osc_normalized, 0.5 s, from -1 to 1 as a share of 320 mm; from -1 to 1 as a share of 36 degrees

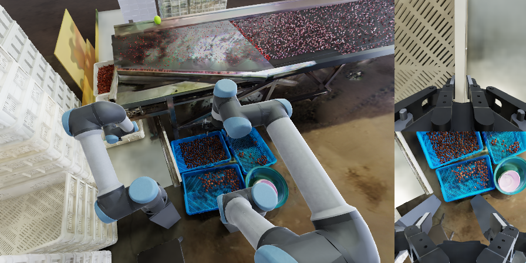R 250 -55 628, 3 0 -100, -3 -100 0, 85. L 514 707 95, 11 5 -99, -92 -37 -12, 16. Camera -191 16 1292, 56 3 -83, 5 -100 0

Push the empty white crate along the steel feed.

[0.000, 0.000, 0.000, 0.000, 0.000, 0.000, -1.00, 0.087, 0.034, 0.000, 0.000, 0.000, 0.000, 1.00]
